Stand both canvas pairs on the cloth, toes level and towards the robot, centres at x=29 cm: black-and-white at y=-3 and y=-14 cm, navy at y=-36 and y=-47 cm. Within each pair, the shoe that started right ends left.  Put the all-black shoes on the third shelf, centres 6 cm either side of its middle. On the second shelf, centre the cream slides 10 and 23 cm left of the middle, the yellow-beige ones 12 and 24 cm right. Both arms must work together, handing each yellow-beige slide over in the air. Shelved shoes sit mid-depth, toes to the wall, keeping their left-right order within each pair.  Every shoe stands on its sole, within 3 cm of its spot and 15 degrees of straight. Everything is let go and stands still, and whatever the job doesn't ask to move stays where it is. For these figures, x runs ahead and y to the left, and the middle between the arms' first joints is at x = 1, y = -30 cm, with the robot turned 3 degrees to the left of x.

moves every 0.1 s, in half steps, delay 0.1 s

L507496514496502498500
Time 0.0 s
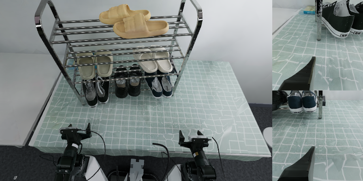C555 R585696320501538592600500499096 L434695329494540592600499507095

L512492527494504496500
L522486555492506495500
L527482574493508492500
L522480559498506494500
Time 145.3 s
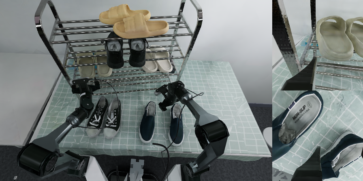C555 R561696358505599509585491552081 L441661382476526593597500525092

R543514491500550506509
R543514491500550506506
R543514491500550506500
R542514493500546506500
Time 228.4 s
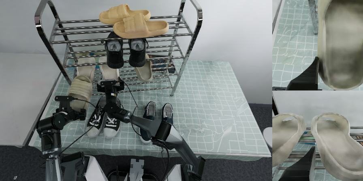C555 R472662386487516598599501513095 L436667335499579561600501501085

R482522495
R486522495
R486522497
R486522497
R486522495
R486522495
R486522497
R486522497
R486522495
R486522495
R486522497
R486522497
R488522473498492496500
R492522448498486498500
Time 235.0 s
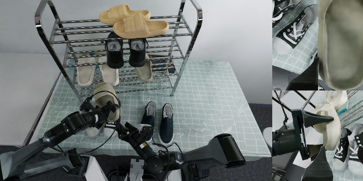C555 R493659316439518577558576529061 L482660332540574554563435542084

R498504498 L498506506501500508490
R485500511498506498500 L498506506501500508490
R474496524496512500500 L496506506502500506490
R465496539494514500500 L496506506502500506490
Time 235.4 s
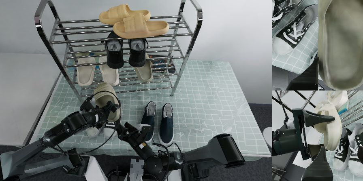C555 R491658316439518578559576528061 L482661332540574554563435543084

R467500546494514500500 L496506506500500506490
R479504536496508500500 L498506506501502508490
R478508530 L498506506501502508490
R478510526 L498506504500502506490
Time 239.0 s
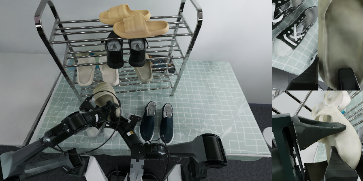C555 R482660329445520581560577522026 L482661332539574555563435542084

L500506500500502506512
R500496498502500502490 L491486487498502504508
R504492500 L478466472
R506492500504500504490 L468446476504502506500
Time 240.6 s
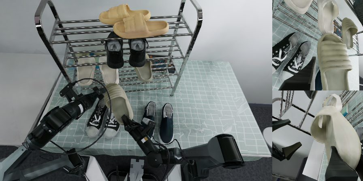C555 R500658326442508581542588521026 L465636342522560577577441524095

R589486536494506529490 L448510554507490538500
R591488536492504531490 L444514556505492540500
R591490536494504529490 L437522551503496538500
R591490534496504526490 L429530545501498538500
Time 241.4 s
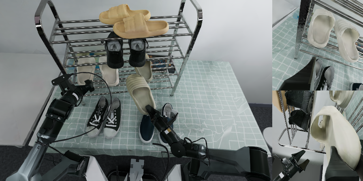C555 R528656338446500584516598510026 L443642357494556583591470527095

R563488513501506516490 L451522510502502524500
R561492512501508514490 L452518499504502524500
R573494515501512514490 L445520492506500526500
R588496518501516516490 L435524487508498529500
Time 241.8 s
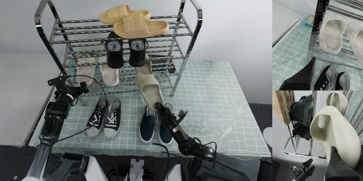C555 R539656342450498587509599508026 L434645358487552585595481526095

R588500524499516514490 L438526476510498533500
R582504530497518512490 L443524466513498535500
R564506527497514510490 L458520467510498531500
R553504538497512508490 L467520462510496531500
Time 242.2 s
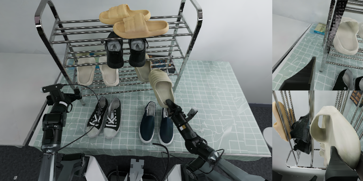C555 R553657347460498592503600504026 L425649353477542588596496527095

R548504553494510506490 L471520456512496531500
R536498548496506504490 L475518462510496525500
R520488551 L482514469507496520500
R510486551504500504490 L488508477505498518500
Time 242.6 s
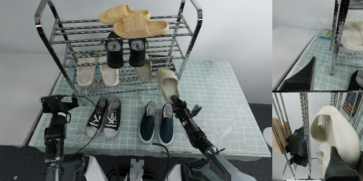C555 R560661356465505594504600496026 L421650346471531591596507528095

R506480550506500506490 L491512483503498512500
R503474542508500505490 L491512485501498510500
R502474532509498507490 L491510489499498510500
R500474526511498507490 L491510493499498508500
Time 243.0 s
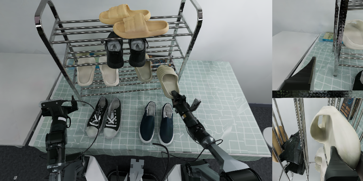C555 R561662364466507594504600493026 L421651344470526592595510529095

R495474520511498507490 L494508496498498506500
R495474518512498505490 L494508498
R495474516512500505490 L494508498
R495474514512500505490 L494508498
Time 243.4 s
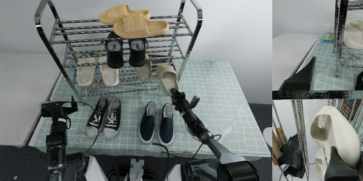C555 R560663367466508594504600493026 L421651343469525592595512529095

R495474514510500505490 L496508498
R497472512510500505490 L496508498
R496472506510500505490 L496506498
R498474502510500505490 L496506498
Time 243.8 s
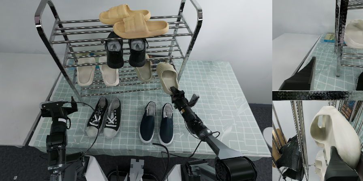C555 R560662370466507594504600494026 L420651343468525592595513529095

R498476500510500505490 L498506498
R498476500510500505490 L498506498
R498476498510498505490 L498506498
R496474498511498507490 L498506498
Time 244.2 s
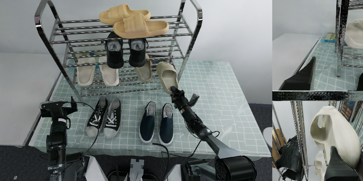C555 R561663370467508594504600493026 L420651343468525591595513530095

R496474498511498507490 L500506500
R496474498511498507490 L500506500
R496472498511498507490 L500506500
R496472496511498507490 L498508500
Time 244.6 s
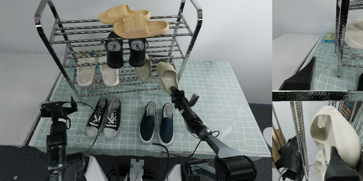C555 R561663370467508594504600493026 L420651343468525591595513530095

R494472496512498505490 L498508500
R496472496512498505490 L500506500
R496472498512498505490 L498508500
R496474498510498505490 L500508500
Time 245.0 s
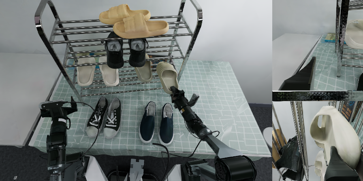C555 R561662370467507594504600493026 L420651343468525591595513530095

R496474496510498505490 L500508500
R496474496510498505490 L498508500
R496474496510498505490 L498508498
R496474496510498505490 L498508498
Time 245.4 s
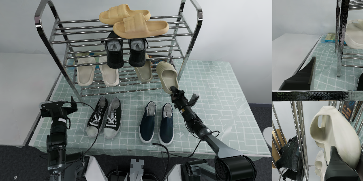C555 R561663370467507594504600493026 L420651343468525591595513530095

R492476523510500505490 L498508500
R487480549508502505490 L498508500
R483488573506504502490 L498508500
R484494581504504502490 L498508500
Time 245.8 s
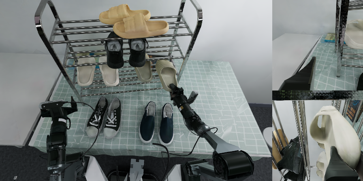C555 R559661377467505594503600496025 L420651343468525592595513529095

R488494559 L498508498
R488494557504504500490 L498506498
R488494557 L498506500
R488496555 L498506498
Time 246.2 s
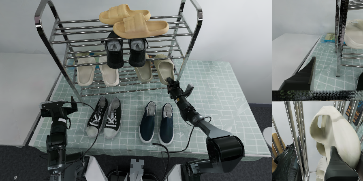C555 R556661388468504595504600497025 L420651343468525592595513529095

R491504547500504500490 L498506498
R493508537 L498508498
R496512530496502500490 L498508498
R498510524 L498506498
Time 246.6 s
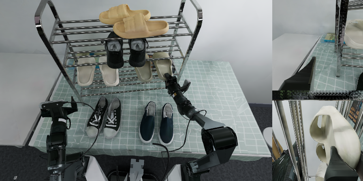C555 R555663395469505595504600496025 L420651343468525592595513529095

R497508518 L496506498
R497508512 L496508498
R499510510498502500490 L496508498
R499510510 L498508500
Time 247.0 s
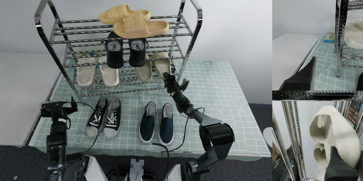C555 R554665398469506595504600495025 L420651343468525592595513529095

R499510510498502500490 L498508500
R501508508 L498508500
R500504504 L498508498
L496506498
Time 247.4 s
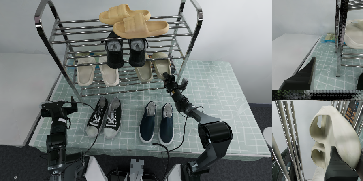C555 R554666399470507595505600494025 L420651343468525592595513529095

L496508498
L498508500
L498508500
L498506498
L498508498
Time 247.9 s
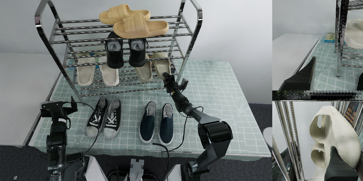C555 R554666399470507595504600494025 L420651343468525592595513529095

L498508500
L498508500
L498506500
L498508500
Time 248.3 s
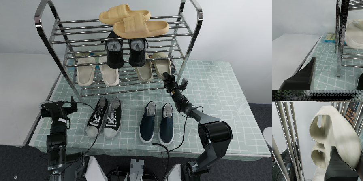C555 R554666399470507595504600494025 L420651343468524591595513530095

L498508500
L498508500
R500500500500500500536 L498508500
R500500500500500500536 L498508500
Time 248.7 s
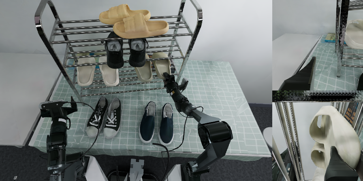C555 R554666399470507595504600494032 L420651343468524591595513530095

R500500500500500500528 L498508500
R500502500498500500509 L498508500
L498508500
L498508500
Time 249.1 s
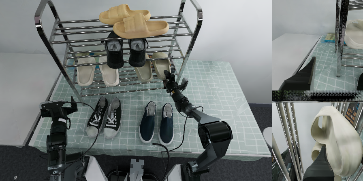C555 R554666399470507595504600494060 L420651343468524592595513529095

L498508500
L498508500
R500504498 L498508500
R506504470 L498508500
R514506441 L498508500
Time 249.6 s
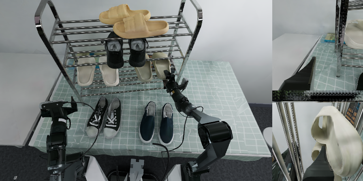C555 R554666399470507595504600494060 L420651343468525592595513529095

R520504418 L498508498
R524500414502500500500 L498508498
R524494422 L496508500
R531482428508504499500 L496508500
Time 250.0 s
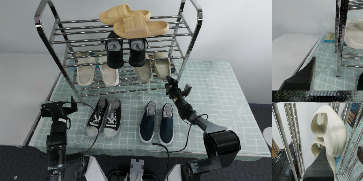C555 R557666385470508595504600493060 L420651343468525592595513529095

R541470433510508499500 L498508498
R549462434512510499500 L498508498
R543470451508508499500 L496508500
R554460442512512499500 L496508500
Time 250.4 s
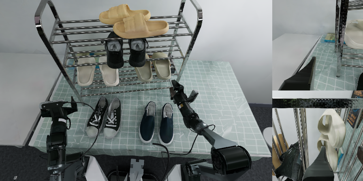C555 R564659375474501597503600500060 L420651343468525592595513529095

R569450425514516499500 L498508498
R578442408516520497500 L498508498
R579440404516522497500 L498508500
R575440402518524497500 L496508498
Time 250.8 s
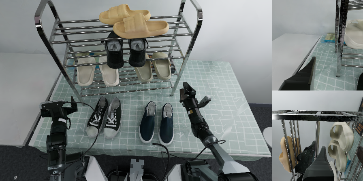C555 R576646362485489598503599511060 L420651343468525592595513529095

R571442401518526499500 L498508498
R561444399516528499500 L498508500
R555446400514528499500 L496508500
R544460417510524499500 L498508498
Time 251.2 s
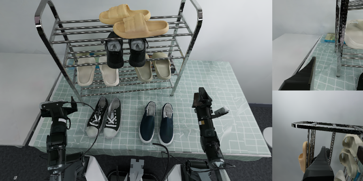C555 R586633344498475597507597525060 L420651343468524592595513529095

R535472433508520501500 L498508500
R521490464502512500500 L498508500
R513500485498508500500 L498508500
R508504497 L498508500
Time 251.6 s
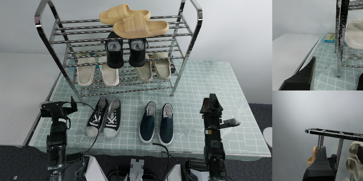C555 R590628336506470595508595529060 L420651343468524591595513530095

R506504500 L498508500
R504504500 L498508500
L500508500
L498508500
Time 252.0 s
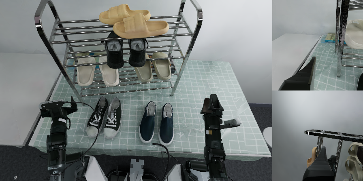C555 R590628336507471595508595529060 L420651343468524591595513530095

L498508500
L498508500
L498508500
L498508500
